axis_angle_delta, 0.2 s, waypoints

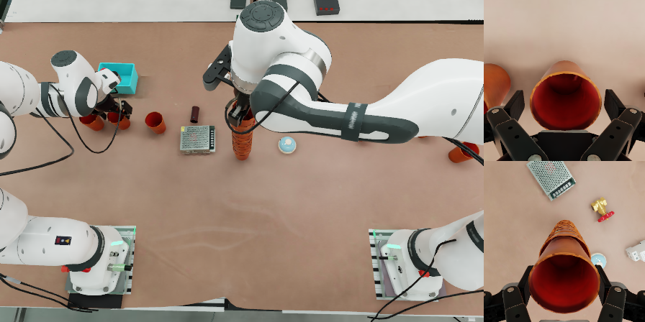R 344 35 353, 5 10 -99, 85 -53 -1, 69. L 480 530 60, 1 0 -100, 2 -100 0, 88. Camera -39 29 1061, 32 2 -95, 1 -100 -1

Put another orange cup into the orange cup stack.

right position: 0.8 1.4 -1.1; rotation: -0.87 0.48 -0.11 4.2; gripper: 2.9
left rotation: 0.28 0.93 -0.25 0.6; gripper: 8.8
